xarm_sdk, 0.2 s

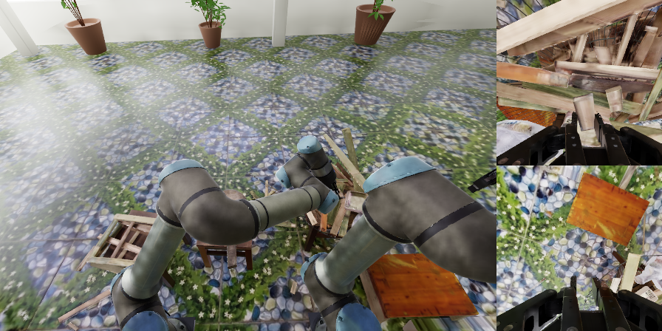R 359 -764 531, 16 7 -99, -35 94 1, 24. L 475 -379 356, -9 -52 -85, 98 -17 0, 27. Camera -84 -8 1150, 69 0 -73, -3 -100 -3
right.set_servo_cartesian([359.1, -763.9, 531.0, 179.5, 9.9, -159.7])
right.set_gripper_position(237)
left.set_servo_cartesian([475.1, -379.2, 355.9, 179.8, 31.9, 79.9])
left.set_gripper_position(264)

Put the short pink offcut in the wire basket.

right.set_servo_cartesian([359.1, -763.9, 531.0, 179.5, 9.9, -159.8])
right.set_gripper_position(242)
left.set_servo_cartesian([474.7, -378.3, 333.9, 179.8, 31.8, 79.8])
left.set_gripper_position(41)
